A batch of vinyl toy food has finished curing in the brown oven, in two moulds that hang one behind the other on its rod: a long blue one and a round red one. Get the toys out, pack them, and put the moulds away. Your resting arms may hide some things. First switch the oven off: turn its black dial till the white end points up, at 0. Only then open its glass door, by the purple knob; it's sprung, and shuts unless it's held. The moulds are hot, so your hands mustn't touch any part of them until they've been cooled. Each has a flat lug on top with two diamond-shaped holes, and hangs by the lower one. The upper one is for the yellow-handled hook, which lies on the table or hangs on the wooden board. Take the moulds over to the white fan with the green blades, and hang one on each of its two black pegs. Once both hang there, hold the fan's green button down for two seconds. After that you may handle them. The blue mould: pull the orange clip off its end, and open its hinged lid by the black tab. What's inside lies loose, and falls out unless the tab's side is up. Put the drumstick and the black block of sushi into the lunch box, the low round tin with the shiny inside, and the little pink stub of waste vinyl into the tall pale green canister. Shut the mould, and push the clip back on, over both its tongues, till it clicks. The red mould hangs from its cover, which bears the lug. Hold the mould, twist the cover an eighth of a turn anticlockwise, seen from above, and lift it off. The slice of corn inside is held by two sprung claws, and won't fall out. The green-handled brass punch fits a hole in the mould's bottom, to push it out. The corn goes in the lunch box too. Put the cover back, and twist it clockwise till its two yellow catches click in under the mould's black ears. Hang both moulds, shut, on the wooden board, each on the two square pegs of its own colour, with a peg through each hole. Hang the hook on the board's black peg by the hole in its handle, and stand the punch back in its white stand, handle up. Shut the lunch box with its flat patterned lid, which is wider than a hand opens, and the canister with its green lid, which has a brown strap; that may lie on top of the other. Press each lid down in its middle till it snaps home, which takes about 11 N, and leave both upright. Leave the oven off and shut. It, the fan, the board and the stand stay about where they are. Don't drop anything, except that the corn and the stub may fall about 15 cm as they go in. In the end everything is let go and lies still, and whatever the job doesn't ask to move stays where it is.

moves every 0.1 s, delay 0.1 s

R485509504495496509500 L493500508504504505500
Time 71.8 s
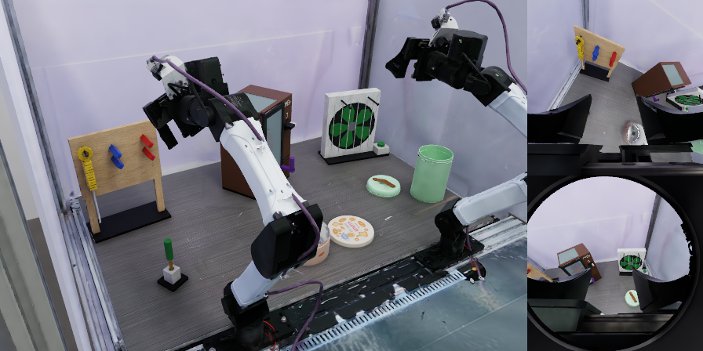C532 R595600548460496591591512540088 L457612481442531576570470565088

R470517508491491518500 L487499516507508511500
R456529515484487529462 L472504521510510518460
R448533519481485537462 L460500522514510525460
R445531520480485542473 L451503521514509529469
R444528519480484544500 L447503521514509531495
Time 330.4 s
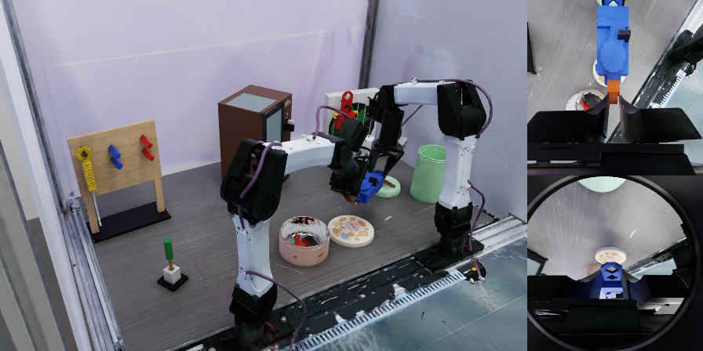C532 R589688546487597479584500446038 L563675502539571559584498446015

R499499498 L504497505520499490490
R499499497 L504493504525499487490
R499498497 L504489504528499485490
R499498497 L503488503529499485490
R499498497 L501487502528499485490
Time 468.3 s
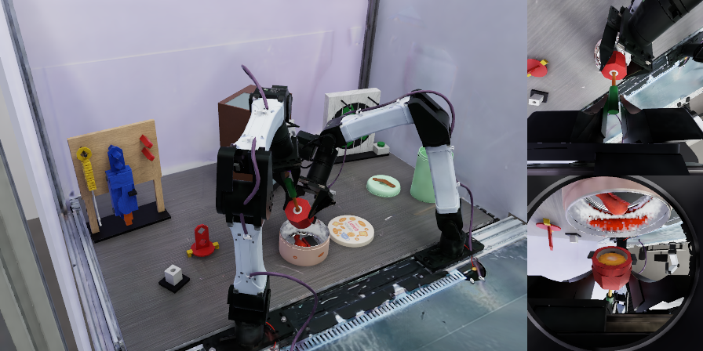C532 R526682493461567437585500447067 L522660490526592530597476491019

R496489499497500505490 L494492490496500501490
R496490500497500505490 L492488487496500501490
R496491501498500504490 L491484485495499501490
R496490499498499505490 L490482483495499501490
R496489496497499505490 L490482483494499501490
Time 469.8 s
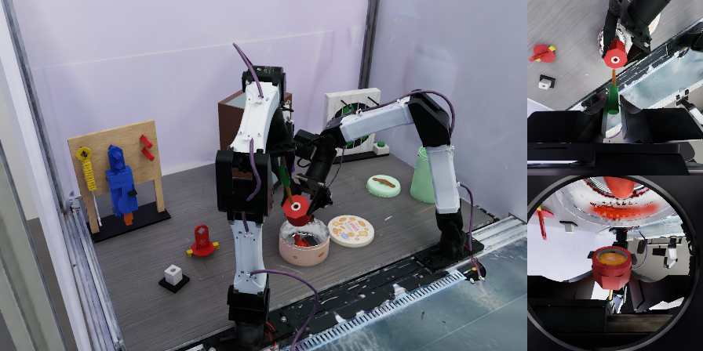C532 R524678490458560432586503449066 L517648482524593527597478491019

R499497500 L502499506
L502499506
L502499506
L502499504
L502499503
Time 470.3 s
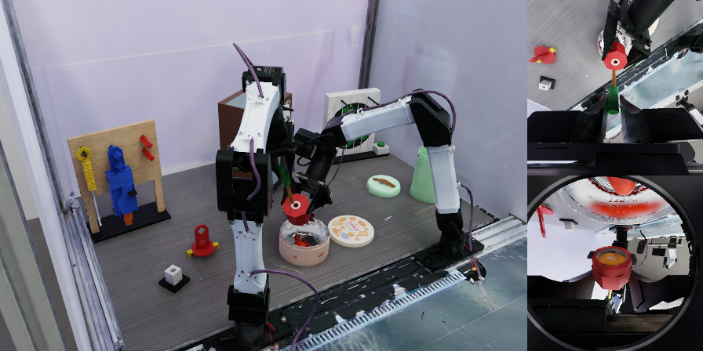C532 R524677490457560432586504450066 L517648484524593528597477491019

L501498501
hold
hold
hold
hold
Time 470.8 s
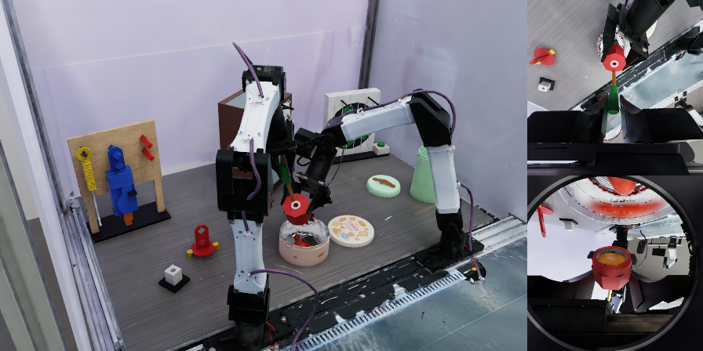C532 R524677490457560432586505450066 L518647484525592529597477492019

hold
L498504501502499502490
L497507502505497503490
L497508502509495503490
L496508500512493502490
L496503497515493502490
L496501496516493501490
L498501497514495500490
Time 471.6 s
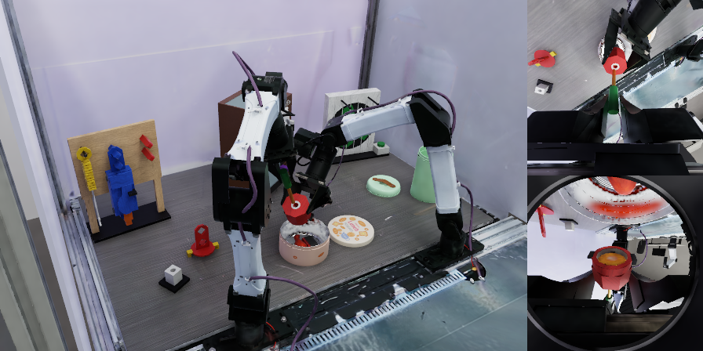C532 R524677490457560432586504449066 L518650484524590536597477494019

L500503498511496500490
L501505503507498500490
L502507505503500500490
L501509505
L500510502500500502490
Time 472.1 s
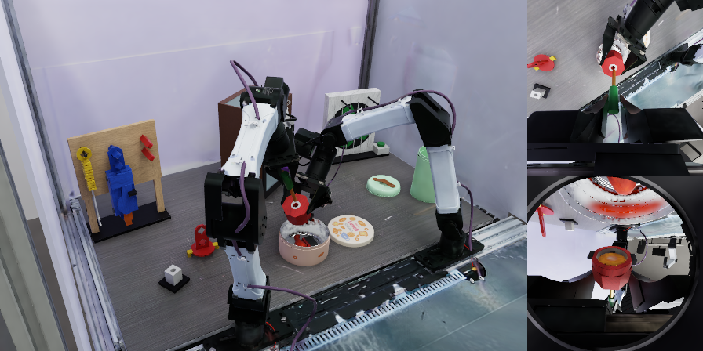C532 R524677490457560432586504449066 L519649482525585547597475494019

L500510501
L499508500
L498507501
L498507501
L498507501
L498507501
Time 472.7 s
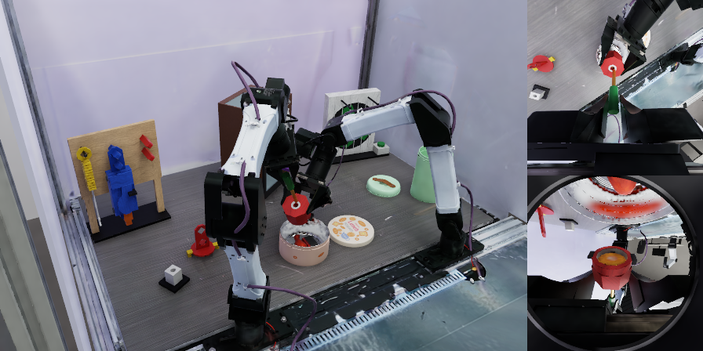C532 R524677490457560432586504449066 L519650482525585547597475493019

L498505501
L498502501
L498500501
hold
hold
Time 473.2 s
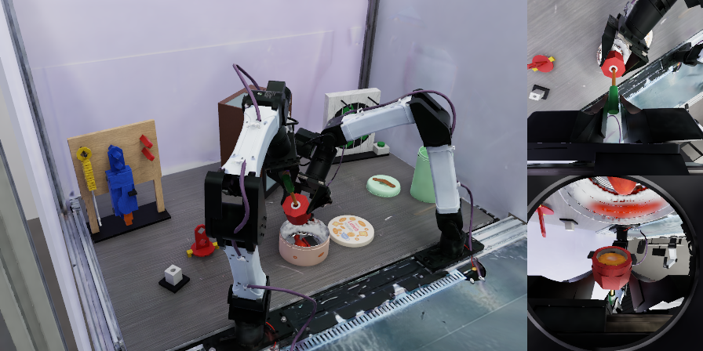C532 R524677490457560432586504449066 L519652483524585546597476494019

L499498499
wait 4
L500502501498500500490
L501503503
L501504504497500500490
L502505504497500501490
L502506505496500501490
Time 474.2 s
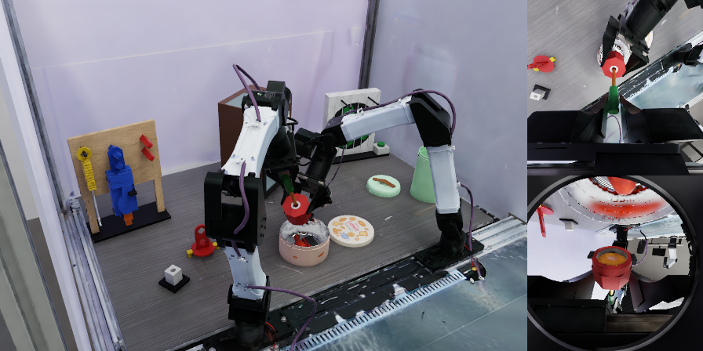C532 R524677490457560432586504449066 L519652483524585546597476494019

L502505504497501501490
L502505504497501500490
L502504504
L502503503
L502503503
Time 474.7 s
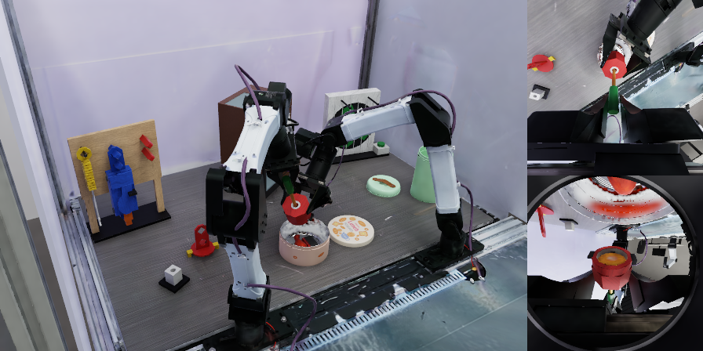C532 R524677490457560432586504449066 L519654483523587544597477494019

L502503503
L502503503
L502503503
L502503503
L501501502
hold
L500498499
L500498499
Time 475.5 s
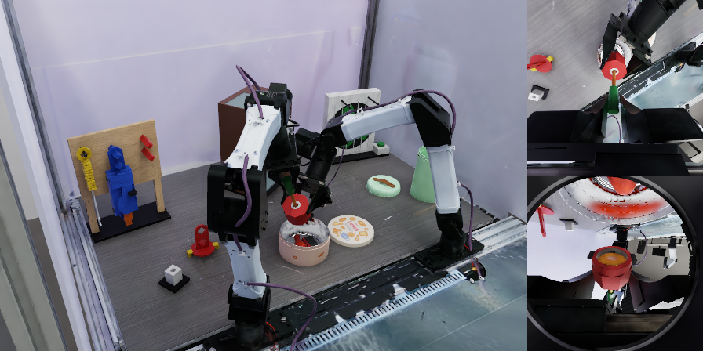C532 R524677490457560432586504449066 L520655484523587543597477495019

L500498499
L500498499
L500498499
L500498499
L500498499
L500498499
L500498499
L500498499
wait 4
L500505499
L500509499501499500490
L501513501
L502517504503498500490
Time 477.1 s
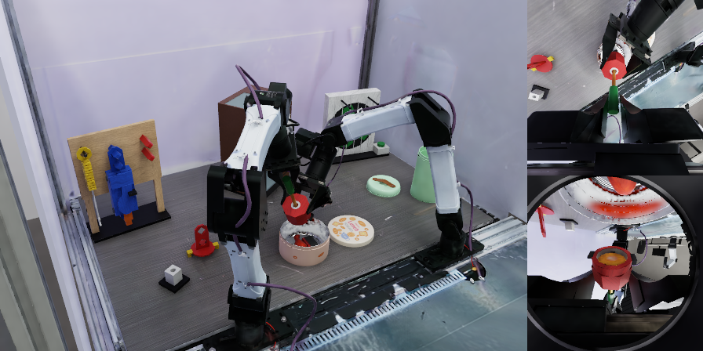C532 R524677490457560432586504449066 L520655484524587544597477494019

L503519505502498500490
L504520505
R498489497499499504490 L502521505
R496479494498497508490 L502523505497498501490
R495474492496496510490 L501523505497498502490
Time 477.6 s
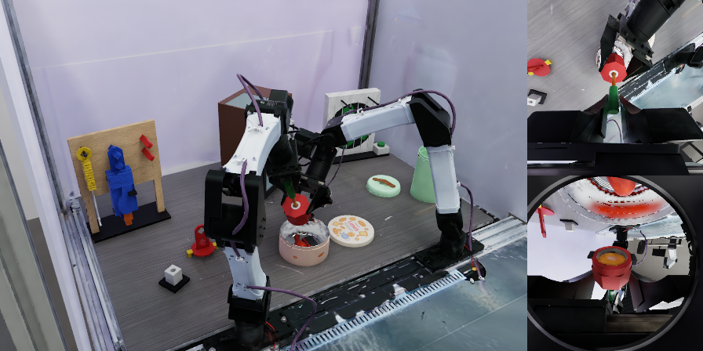C532 R524677490457560433586504449066 L521658485524585546597476493019

R495469490495496511490 L502524505495498502490
R495465489494495512490 L502526506495498502490
R494461487493495514490 L502528507495498502490
R495461488493495514490 L502529507495498502490
R498469492494496511490 L502526506495498502490
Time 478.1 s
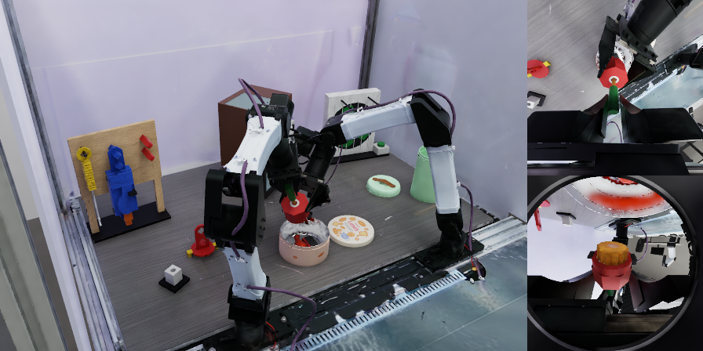C532 R523673488456557430587507451066 L521661486524585546597476493019

R500476496495498508490 L501524505496498502490
R501480497496498507490 L501525504495497502490
R501481497496498506490 L500527504495497502490
R501479496495498507490 L501529504495497502490
R500476495495497509490 L501529503494498503490
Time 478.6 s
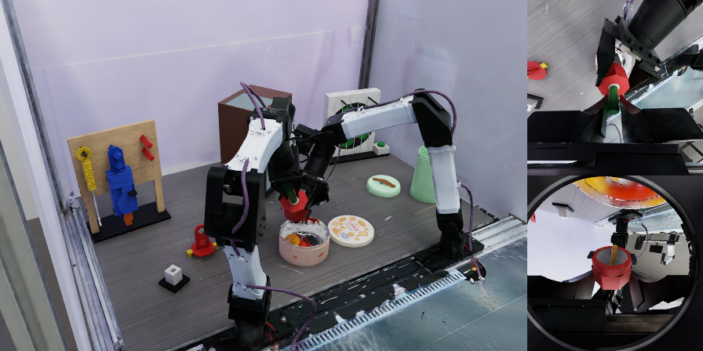C532 R523672488456555429587509452066 L522663487524585546597476493019

R500472494494497510490 L500529502494498503490
R500476494494497509490 L501522503495498503490
R501480496493497507490 L501516506497498502490
R501480495493497508490 L501515506497498502490
R501479495493497508490 L501515506497498501490
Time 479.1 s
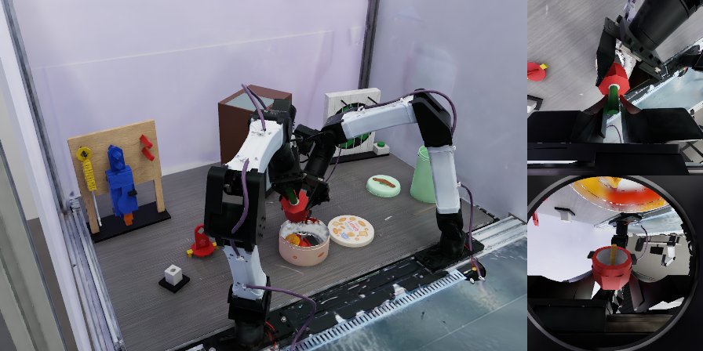C532 R523673488456557430587508452066 L522664487524585546597476493019

R501479495493497508490 L501515506497498501490
R501479495493497508490 L501515505497498501490
R502488498496498505490 L500512502496498501490
R503496500498499502490 L499509498496499501490
R504505503500501499490 L498505496497499500490
R505513505502502496490 L498501493497499500490
R506519507503503494490 L497497491497499500490
R506525508504503491490 L497493490
R506524507504503491490 L495489488
R506523506503503492490 L494486486
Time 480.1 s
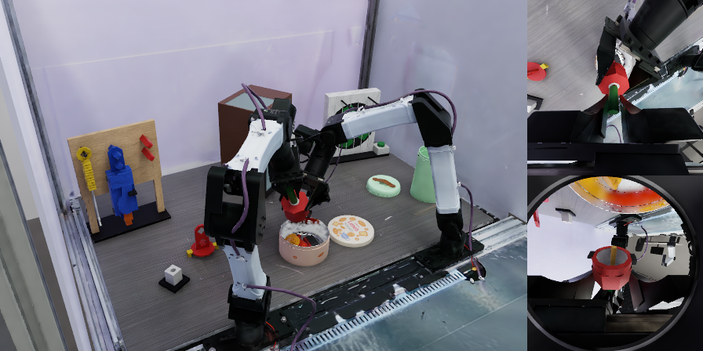C532 R523673489456557431587508451066 L522664487524585546597476493019

R505519505501502494490 L494486486
R504515504500502495490 L494486486
R504514504500502496490 L495487490
R504514504500502495490 L495489492500500499490
R504515504501502495490 L498493496
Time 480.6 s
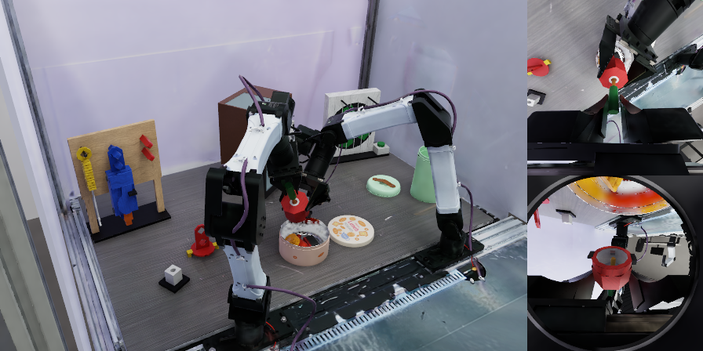C532 R523673489456557431587507451066 L521659485523586546597477494019

R504515504501502495490 L500496499501500500490
R504515504501502495490 L500496499
R504515504501502495490 L500496499
R504514504501501495490 L499496500
R503511504501501496490 L499496500
R502508503501501497490 L499496500
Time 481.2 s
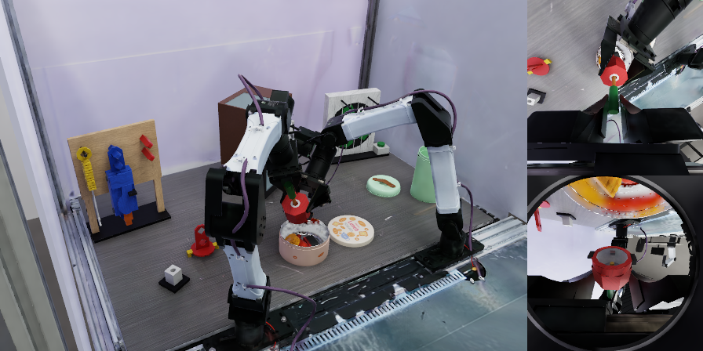C532 R524675489457558431587506450066 L521659485524586546597476494019

R502507501500500497490 L499497499
R502506500 L499499499
R501504499
R501503499
hold
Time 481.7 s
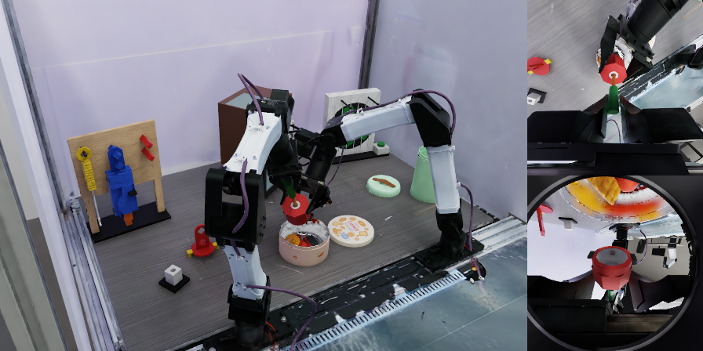C532 R524677490457560432586505450066 L521658485523586546597476494019

hold
hold
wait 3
L497497497499500500490
L495494492497500501490
L493489487496500501490
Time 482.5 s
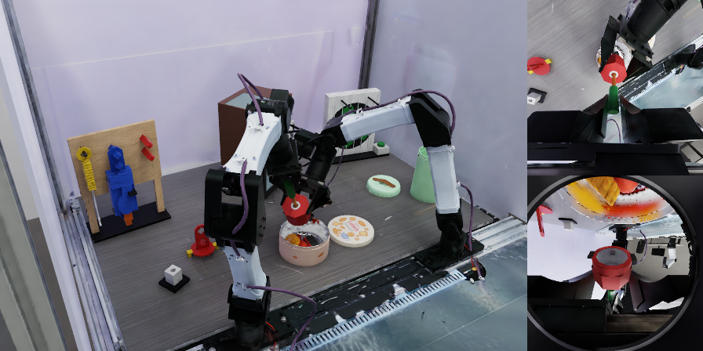C532 R524677490458560432587505450066 L521658484523586546597476494019

L492485483494500501490
L490482480494501501490
L489480478493501501490
L483483476492502502490
L478487475491502501490
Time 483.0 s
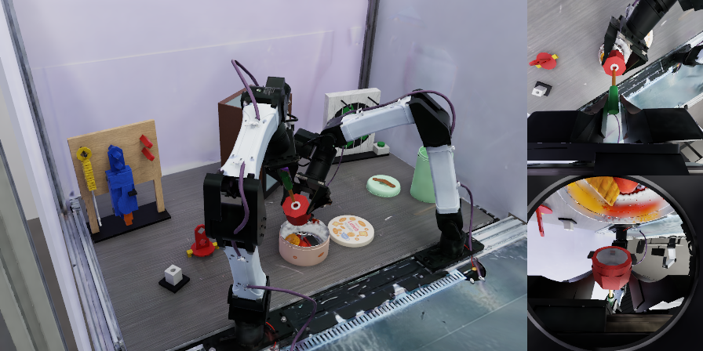C532 R524677490458560432587505450066 L518648480522585547597477496019

L460512477485498502490
L447534480479495502490
R499496507509498506490 L436545481477492502490
R498492514518496511490 L434547481477491501490
R498491523528493518490 L431543483480490503490
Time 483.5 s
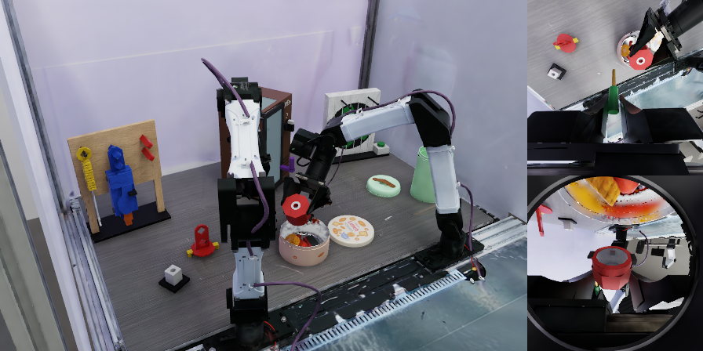C532 R524677490458561433587506451066 L498651476512591539597481513019

R497486530535491524490 L428539484482489505490
R500485534538490526490 L427535485483489505490
R502484534539489527490 L424531487484488506490
R500480534539489528490 L424532487484487505490
R498479534539489528490 L425532486484486505490
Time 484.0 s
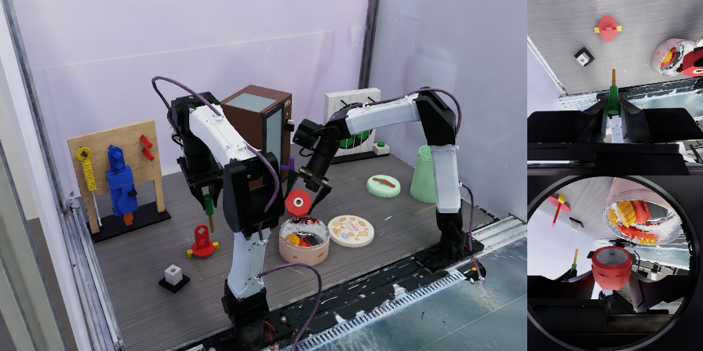C532 R526678498452572449587537468066 L469662471499597523592492538019

R498480534539489528490 L431532487485487504490
R497481534539490528490 L437532488487488503490
R496479535539490529490 L456532491490491500490
R495476535540490530490 L473533494493494497490
R493473535540490531490 L490527498497498497490
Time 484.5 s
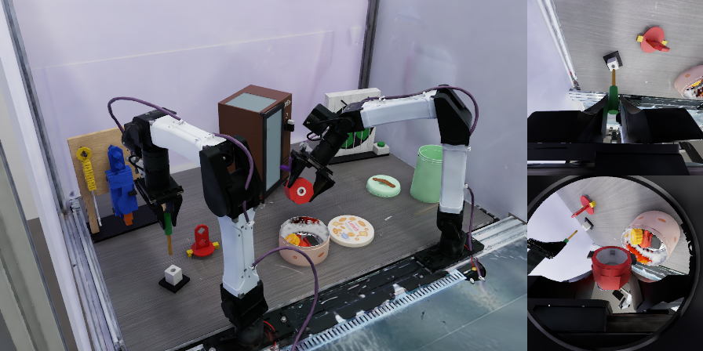C532 R528675507438572469576565499066 L445674469493599509583501556019

R492472534541490532490 L501525500500501496490
R491471530541490533490 L508522496498501494490
R491470527540489534490 L510518493497501493490
R491469521540488536490 L510512493498501494490
R491467518540487538490 L510511493498501494490
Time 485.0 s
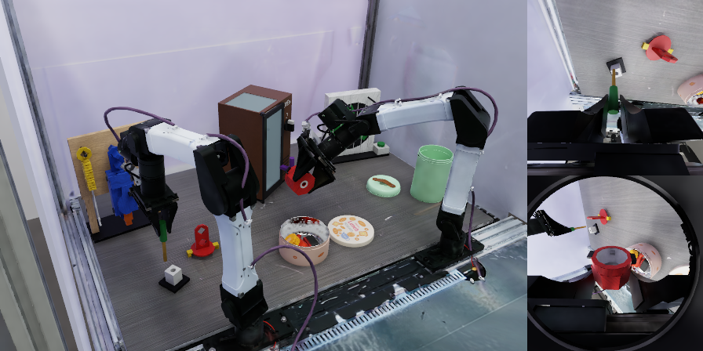C532 R529673514422561484553577536066 L443679470492599508582502557019

R492467514540487539490 L510510493498501494490
R492464511540487539490 L509508493498501494490
R492464510541487540490 L509507493498501494490
R493462508541487541490 L510507493498501494490
R494466507541487541490 L509506493497501495490
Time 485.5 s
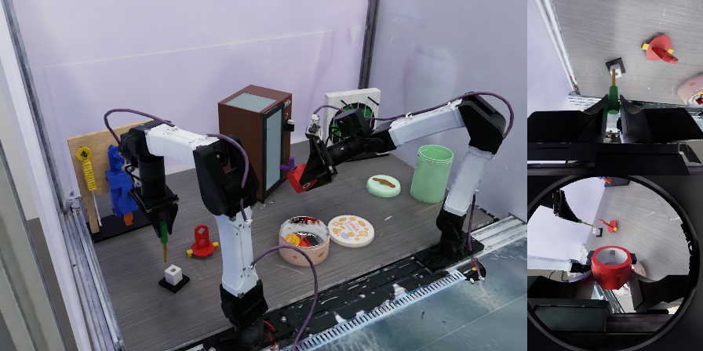C532 R531674516409539488521570569066 L443680469493599509582501557019

R495468507541487540490 L507504494498501496490
R497466505542487540490 L505502495498501497490
R499464504542488541490 L503501496
R500466503542488540490 L502501497
R503469502541489540490 L501501499
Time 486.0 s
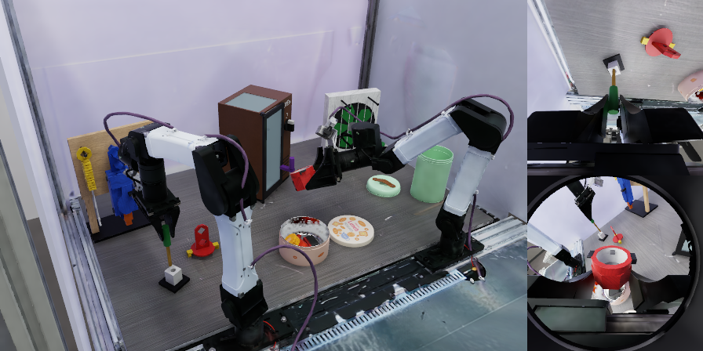C532 R532675516403512481487541590066 L445681468497600507583499556019

R503471502540489538490 L501501500
R505474502538490537490
R502488506527494526490
R500502509517498515490
R499499508510501510490
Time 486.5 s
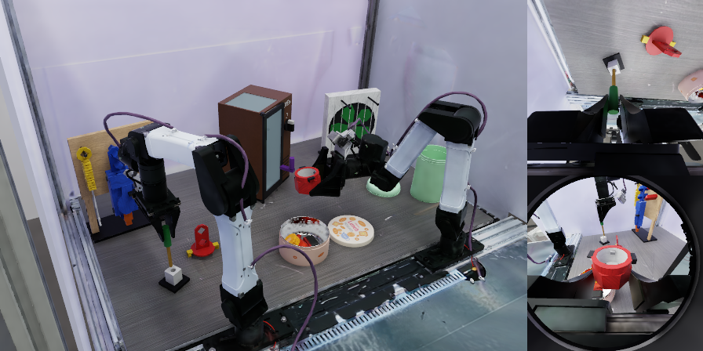C532 R533677517406493467467506594066 L445681468497600507583499556019

R499492507508502508490
R500486505507502509490
R500485505506503508490
R500486506505503507490
R499488506504503506490
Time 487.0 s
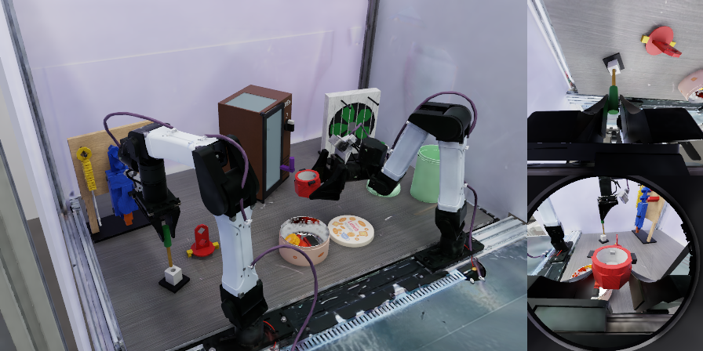C532 R533679517407492465465500594066 L445681468497600507583499556019

R499489506504503505490
R499491505503503504490
R499494504501503503490
R499496503500502502490
R499497502
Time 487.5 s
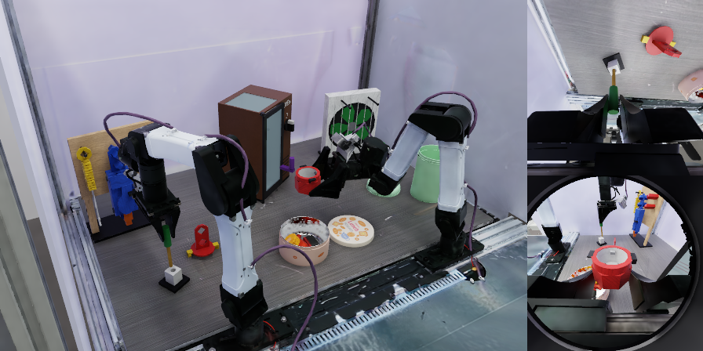C532 R533676518406489466467495594066 L445681468497600507583499556019

hold
hold
hold
hold
hold
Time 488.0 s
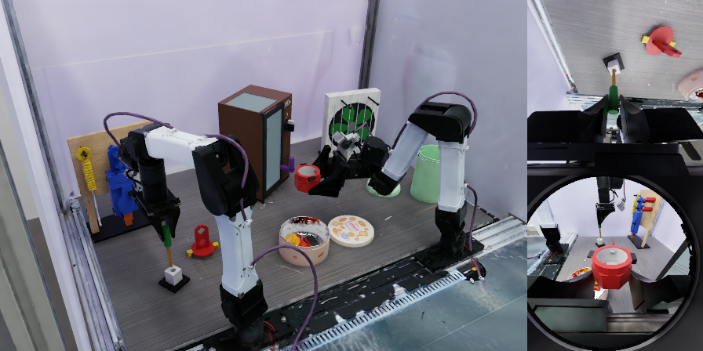C532 R533676519406488468468494595066 L445681468497600507583499556019

L500500499
hold
L502501498
L503502497
L503501497
L501499498500500500490
